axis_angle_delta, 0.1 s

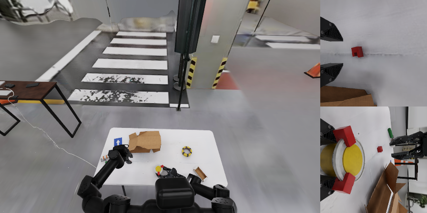R 383 66 19, 40 86 -31, 91 -42 1, 58. L 451 320 71, 5 -23 -97, 100 2 5, 44. Camera -52 58 1299, 70 1 -71, 3 -100 2

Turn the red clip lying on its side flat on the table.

right position: 0.0 0.0 0.0; gripper: 4.5
left position: 0.2 1.0 0.0; rotation: -0.25 0.38 0.89 3.3; gripper: 4.5
